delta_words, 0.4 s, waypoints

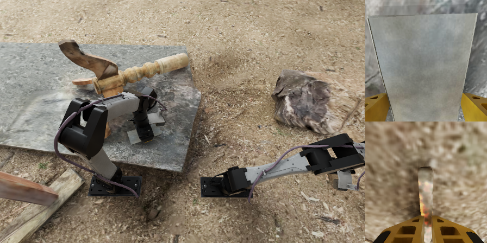R 660 873 237, -5 100 2, -100 -5 5, 5. L -173 802 399, -3 100 -4, 40 -3 -92, 67. Camera 838, 0 87 49, 100 0 0

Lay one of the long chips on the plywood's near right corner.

R left 82 up 111 away 34 tipaway 1 ccw 16 tipright 5 close 5 L left 44 up 123 away 14 tipaway 4 ccw 16 tipright 2 close 5
